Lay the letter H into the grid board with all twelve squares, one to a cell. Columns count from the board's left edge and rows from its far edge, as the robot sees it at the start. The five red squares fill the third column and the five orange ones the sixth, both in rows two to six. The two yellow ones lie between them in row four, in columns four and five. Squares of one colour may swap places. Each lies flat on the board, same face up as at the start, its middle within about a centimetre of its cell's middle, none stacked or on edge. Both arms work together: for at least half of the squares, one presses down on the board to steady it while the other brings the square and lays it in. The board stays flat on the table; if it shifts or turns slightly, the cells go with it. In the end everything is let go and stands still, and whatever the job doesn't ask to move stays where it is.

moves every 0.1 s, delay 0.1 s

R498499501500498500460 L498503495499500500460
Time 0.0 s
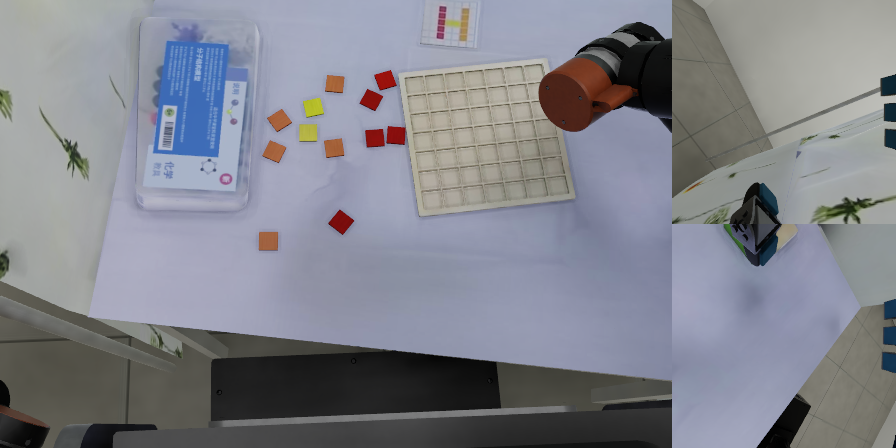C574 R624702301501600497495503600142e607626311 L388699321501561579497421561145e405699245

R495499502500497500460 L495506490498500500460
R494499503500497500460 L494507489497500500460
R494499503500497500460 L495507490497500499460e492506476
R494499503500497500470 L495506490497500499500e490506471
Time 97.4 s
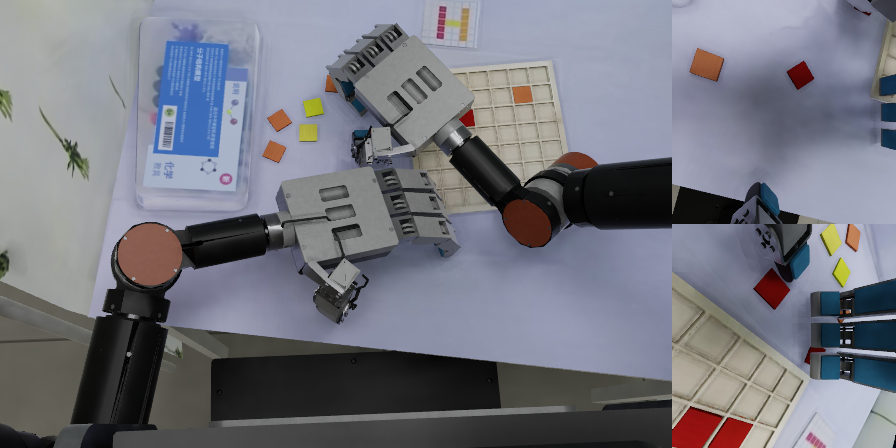C574 R507724354493599513513514402018e606659302 L506718296485598487566520573141e432689233

R509500501
R510500501e504494503
R513500501e507493504
R509501501
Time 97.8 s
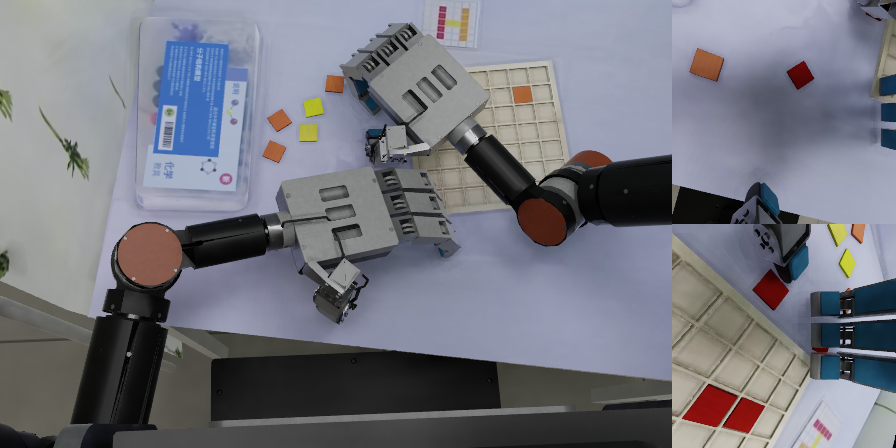C574 R512724354493599513513514402018e609658303 L506718296485598487566520573141e432689233

R505501501
R504500501
R503499501
R502498500
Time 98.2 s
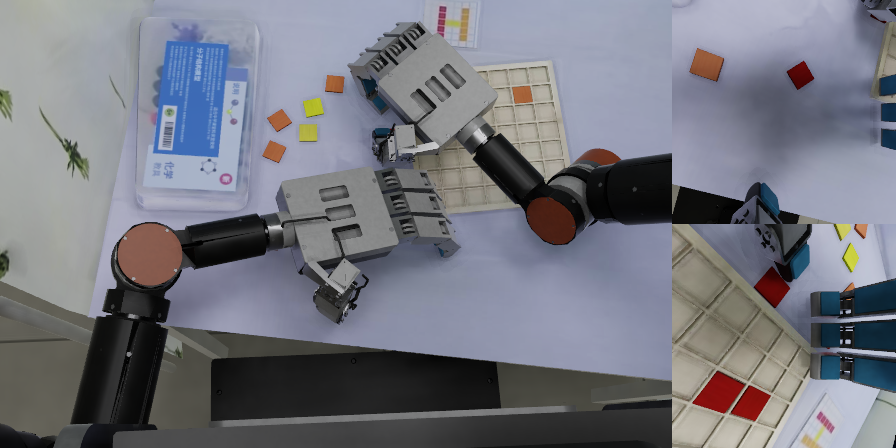C574 R514724355493599513513514402018e611657304 L506718296485598487566520573141e432689233

R501495500
R501493501
R502493501
R503493500
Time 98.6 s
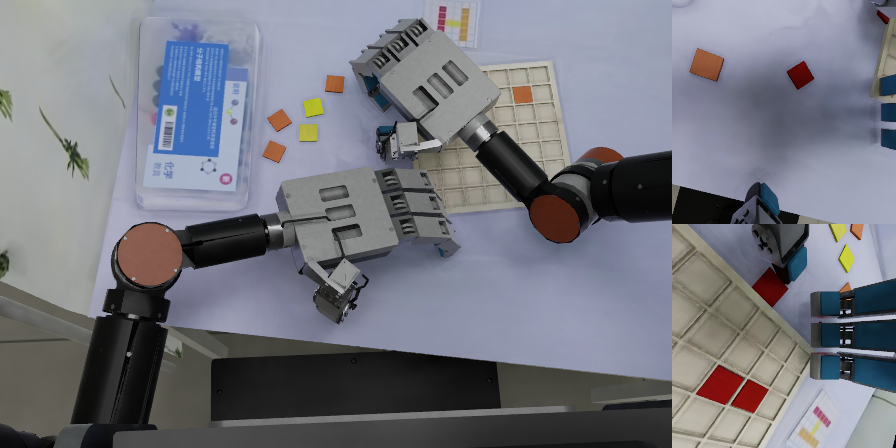C574 R514722355493599513513514402018e612656305 L506718296485598487566520573141e432689233

R505493500
R506494501
R506495501
R507496501
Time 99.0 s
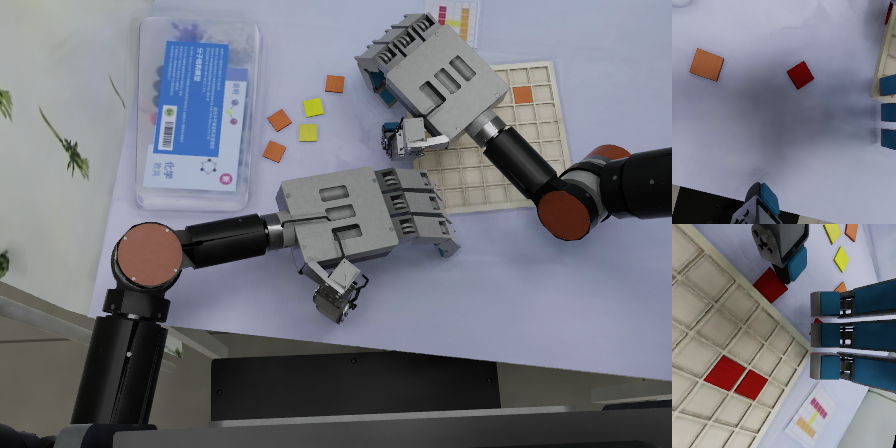C574 R516720355493599513513514402018e615654306 L506718296485598487566520573142e432689233

R507497501
R507498501
R506499501
R505500501
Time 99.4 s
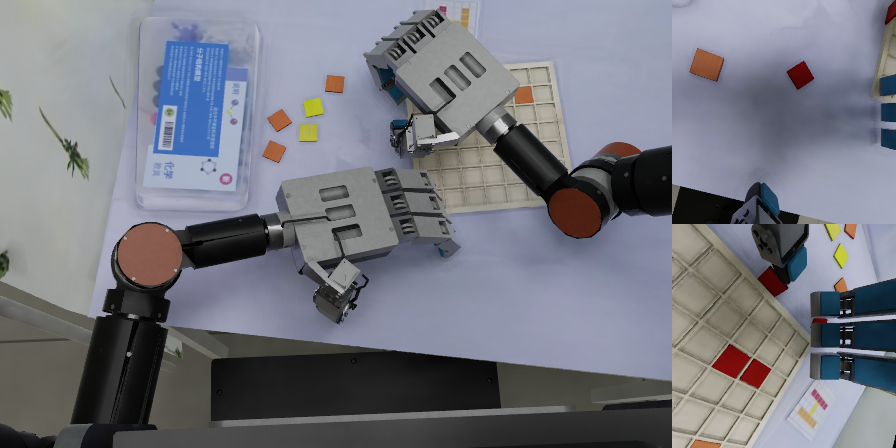C574 R519718355493599513513514402018e617652306 L506718296485598487566520573142e432689233

R503500500
hold
R500499500
R500498500
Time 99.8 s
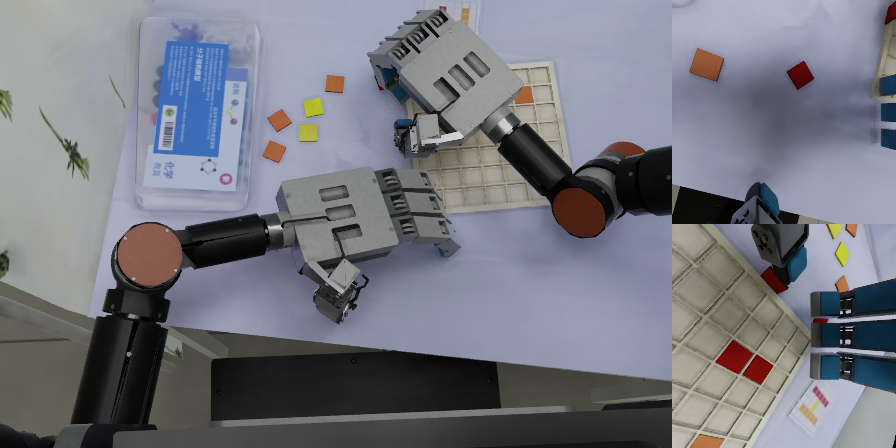C574 R520718355493599513513514402018e618652307 L506718296485598487566520573142e432689233

R501496500
R501495500
R501498498498502499512
R501500496497503499512
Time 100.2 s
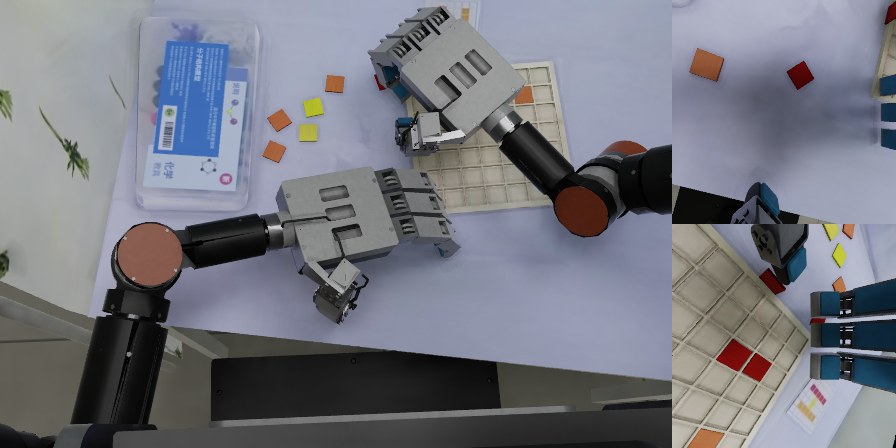C574 R521717355494599512512513402023e619651307 L506718296485598487566520573142e432689233

R501500495498503499505
R501500496498503499500
R500501496497502499500
R501500497
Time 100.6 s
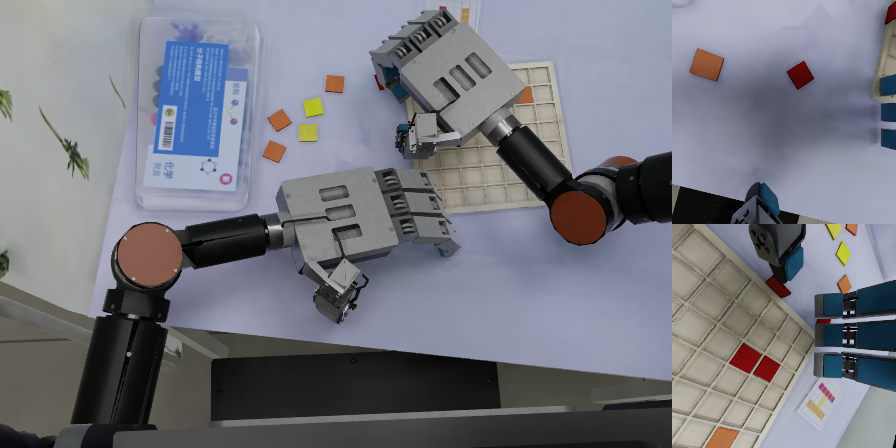C574 R521717353496599509508510401027e619651307 L506718296485598487566520573142e432689233

R501500497499501500500
R501500497499502499500
R500500497498502499500
R500500497
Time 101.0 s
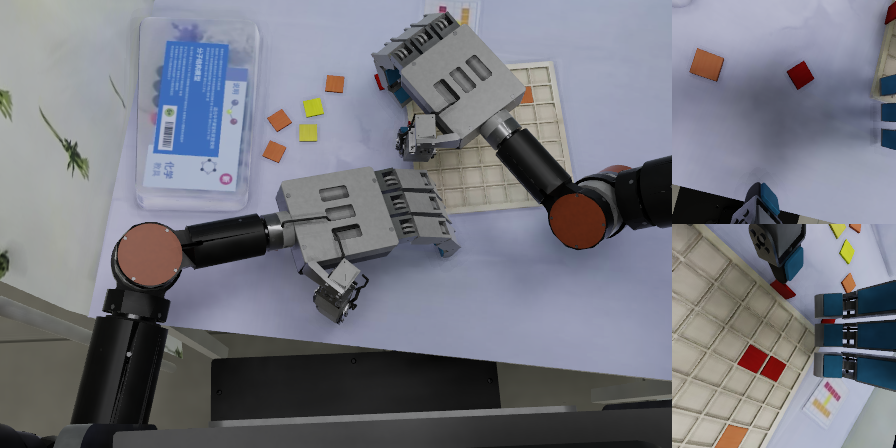C574 R522717352498600507506507400027e619651307 L506718296485598487566520573142e432689233

R500500497499501500500
R501501497499502499500
R501501498e497496501
R500500497498501500500e497496502
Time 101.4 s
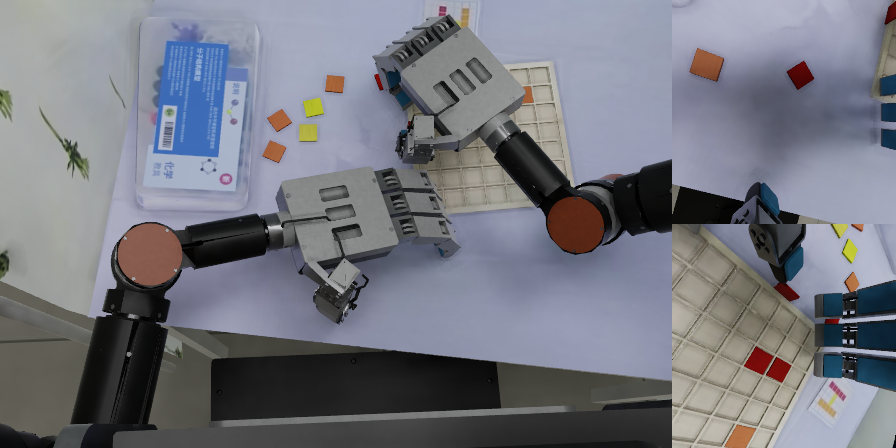C574 R522718351499600506504506400027e619651307 L506718296485598487566520573142e432689233

R500499498
R500500498499501499500
hold
R499498499
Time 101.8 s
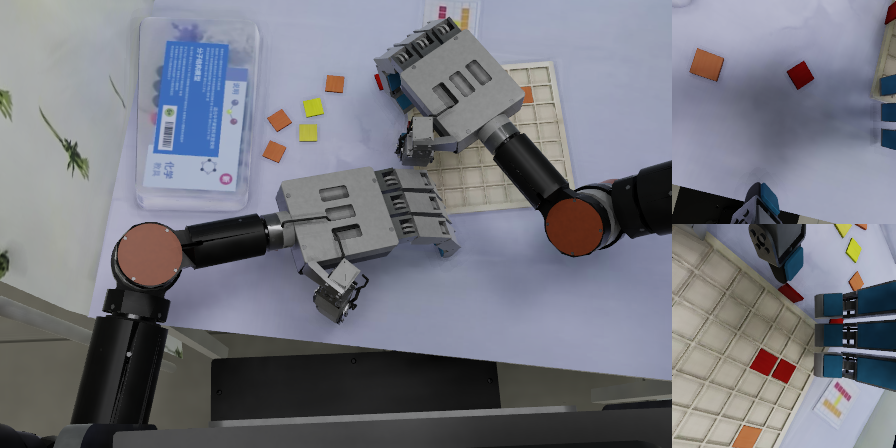C574 R522718350500600504502504400027e618650307 L506718296485598487566520573142e432689233

R500496500
R500497500
hold
hold
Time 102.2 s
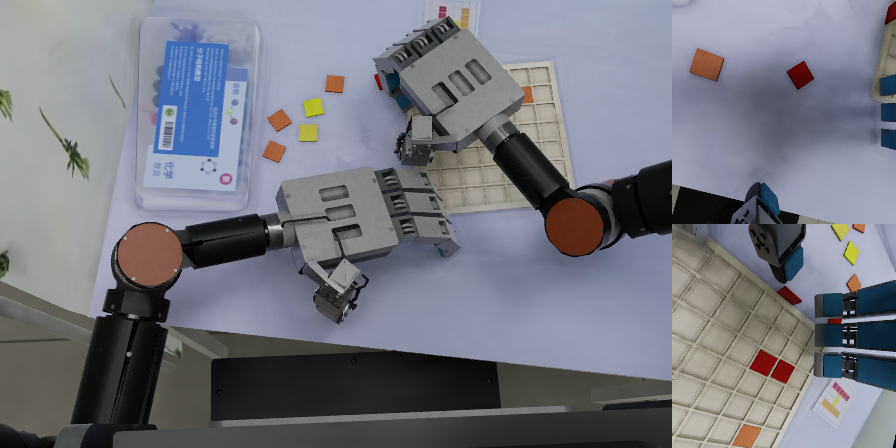C574 R522717350500600504502504400027e618650307 L506718296485598487566520573142e432689233

hold
R500505500
R500509500
R500510499500501500500
R500506499
R500506499
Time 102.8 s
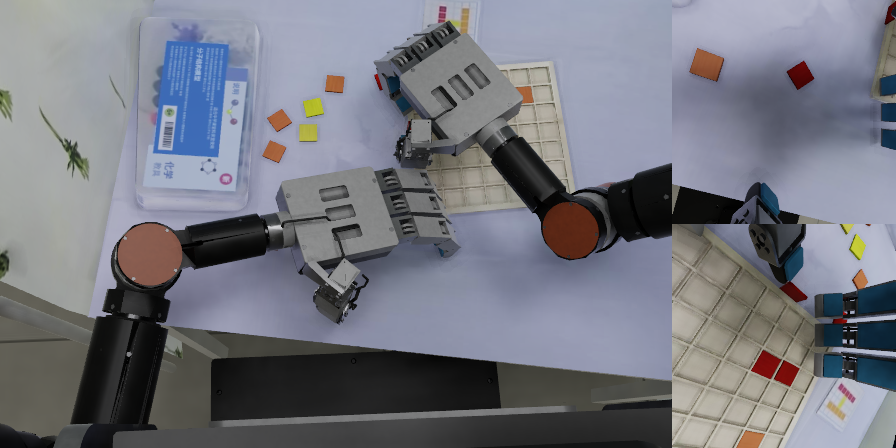C574 R522720350500600504501504400027e617652306 L506718296485598487566520573142e432689233

R500507500
R500505500
R499503499500500500493
R499502499500500500493
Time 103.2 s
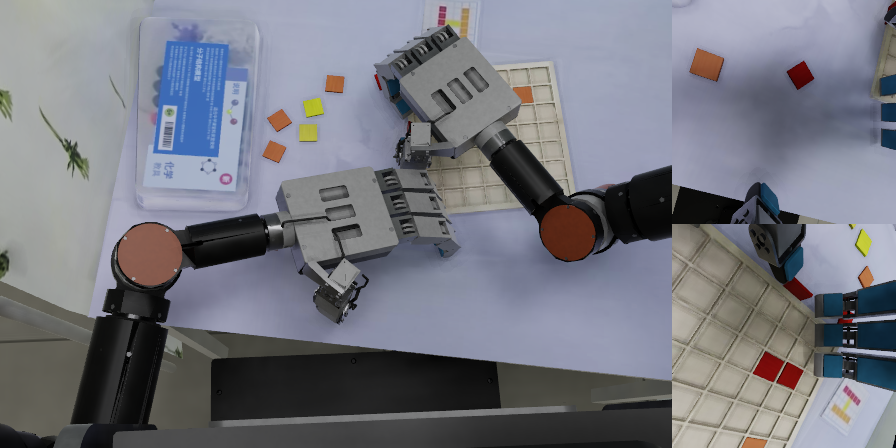C574 R522722350500600504501504400027e617653306 L506718296485598487566520573142e432689233

R500501500499500500486
R500500500499500500489
hold
hold
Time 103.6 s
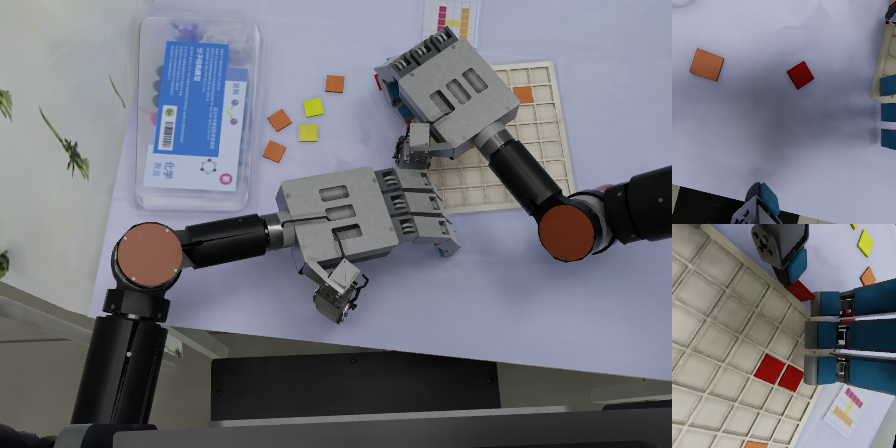C574 R522722350500600503501503400011e617653306 L506718296485598487566520573142e432689233

hold
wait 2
R500495500
R500490500
R500490500500500492500
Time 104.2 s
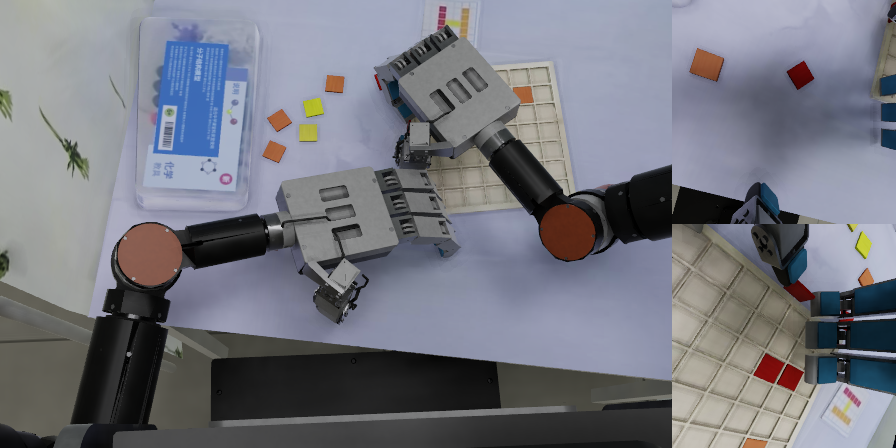C574 R522721350500600503501503400012e616652306 L506718296485598487566520573142e432689233

R500491500500500484500
R498489499499501484500
R497489500499501484500
R497494499500500491500
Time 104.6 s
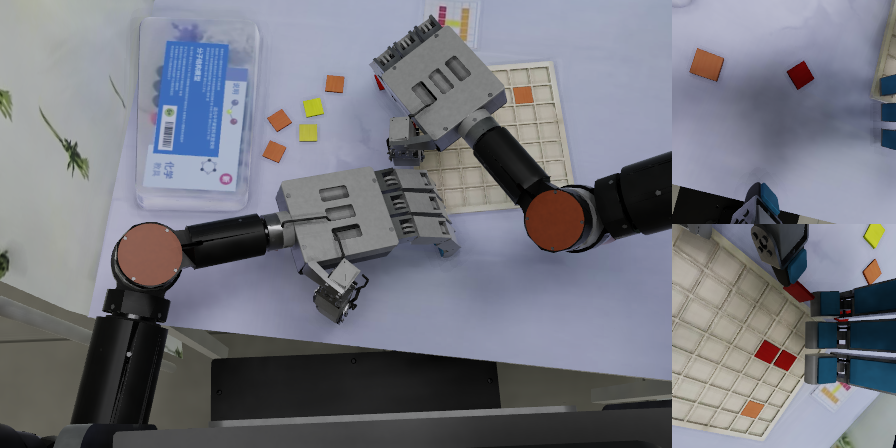C574 R523717350527596503501503400012e611646308 L506718296485598487566520573142e432689233

R497497499
hold
hold
R500498500500499501500e500493502
R502491500500497501500e499476505
